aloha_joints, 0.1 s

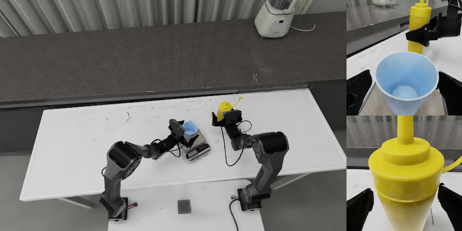R joints 7 105 -28 0 -53 1, 416 -243 97, 95 12 -30, 13 -99 0, 100. L joints -42 111 -42 16 -47 -12, 327 -55 97, 57 -76 -30, -80 -60 -1, 99. Camera -131 46 1018, 51 -2 -86, -6 -100 -1
[-0.736, 1.936, -0.736, 0.272, -0.824, -0.203, 0.99, 0.129, 1.837, -0.494, 0.006, -0.931, 0.021, 1.00]

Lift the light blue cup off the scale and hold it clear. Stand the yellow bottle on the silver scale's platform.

[-0.590, 1.989, -0.790, 0.689, -0.946, -0.369, 1.00, 0.129, 1.837, -0.494, 0.006, -0.931, 0.021, 1.00]
